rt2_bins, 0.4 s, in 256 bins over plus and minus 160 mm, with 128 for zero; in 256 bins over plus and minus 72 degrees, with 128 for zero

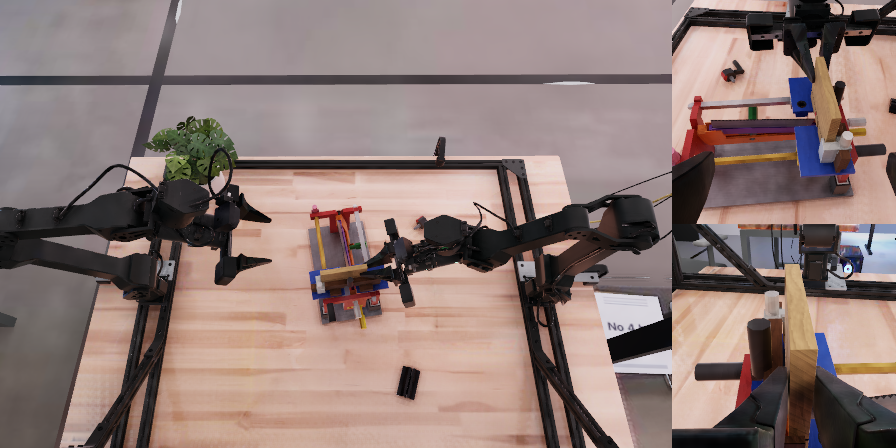R 1 -40 171, -15 95 -26, 99 16 0, 10. L 22 152 281, 6 -85 -53, -100 -7 1, 79. Camera -303 8 1029, 43 1 -90, 1 -100 -1

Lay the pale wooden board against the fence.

0 128 128 128 129 127 128 255 128 128 128 128 128 128 0
